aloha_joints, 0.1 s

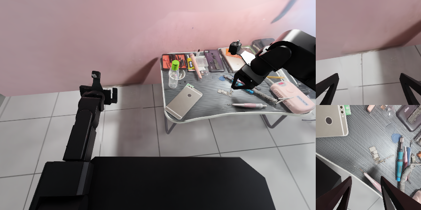R joints -42 51 50 -102 -62 4 82, 533 -252 115, 17 14 -98, 70 -72 2, 47. L joints 5 -10 0 85 0 1 -35, 602 285 -20, 82 12 -56, 3 -98 -17, 100. Torso joints 340. Base. Camera 218 25 503, 50 1 -87, 0 -100 -1
[0.093, -0.170, -0.003, 1.489, -0.003, 0.015, -0.619, 1.00, -0.730, 0.890, 0.880, -1.785, -1.075, 0.077, 1.429, 0.47, 0.340, 0.000, 0.000, 0.000]

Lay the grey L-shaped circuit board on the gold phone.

[0.093, -0.170, -0.003, 1.489, -0.003, 0.015, -0.619, 0.99, -0.764, 0.860, 0.927, -1.683, -1.080, 0.227, 1.440, 0.44, 0.340, 0.000, 0.000, 0.000]
